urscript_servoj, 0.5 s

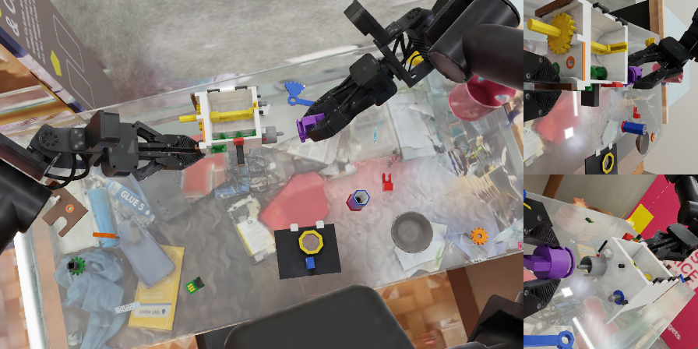R joints 75 -139 -35 -78 -99 6 71, 409 -130 60, -33 84 -43, 73 -6 -68, 39. L joints -68 60 -86 -95 48 -3 -56, 412 85 63, -12 -86 -50, -99 14 0, 7. Camera 167 23 961, 20 -5 -98, -24 -97 0
servoj([1.3026, -2.4251, -0.6105, -1.3687, -1.7356, 0.1087, 1.2455]) # right
rq_move(159) # right
servoj([-1.1795, 1.0503, -1.5091, -1.6631, 0.8441, -0.0547, -0.9698]) # left
rq_move(237) # left

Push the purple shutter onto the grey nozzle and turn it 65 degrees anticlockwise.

servoj([1.3841, -2.4234, -0.6476, -1.3676, -1.8680, 0.1431, 1.2178]) # right
rq_move(255) # right
rq_move(255) # left
